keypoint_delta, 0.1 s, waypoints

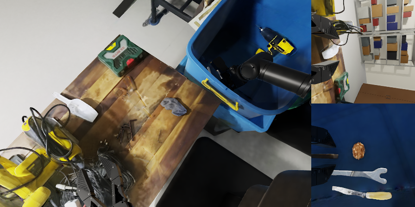R 346 985 400, -8 99 11, 82 0 57, 40. L -167 519 -11, -54 26 80, 83 -1 56, 52. Camera 764, 0 95 30, 100 0 0

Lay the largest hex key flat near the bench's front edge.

R502437504496500501503500506 L500500500496500498504500503
